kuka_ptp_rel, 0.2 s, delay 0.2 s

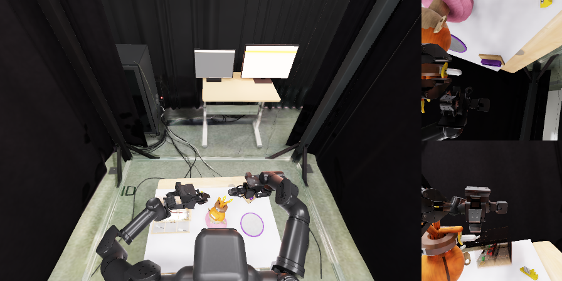R joints 83 -152 -32 -58 -143 64 81, 458 -115 232, -12 99 -2, -21 -4 -98, 0. L joints -37 51 -54 -101 162 29 27, 450 25 182, 24 -90 -37, 32 -29 90, 26. Camera -42 38 1211, 68 -4 -73, -3 -100 2

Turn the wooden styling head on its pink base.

R: PTP_REL {A1 0.01, A2 0.06, A3 0.01, A4 0.04, A5 0.20, A6 0.03, A7 0.18}
L: PTP_REL {A1 -0.03, A2 0.15, A3 0.07, A4 0.15, A5 0.11, A6 0.32, A7 -0.01}
